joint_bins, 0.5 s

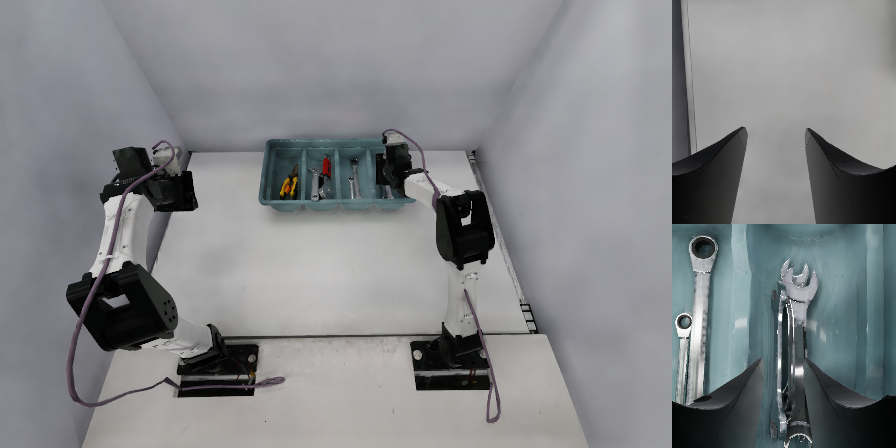R joints 14 126 92 -3 8 6, 572 -183 73, 80 6 -59, 7 -100 0, 34. L joints 18 88 78 -41 11 14, 376 407 188, 65 1 -76, 2 -100 0, 50. Camera -109 9 852, 53 -2 -85, -2 -100 1

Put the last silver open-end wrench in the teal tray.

127 84 117 79 128 131 139 128 128 128 128 128 128 136
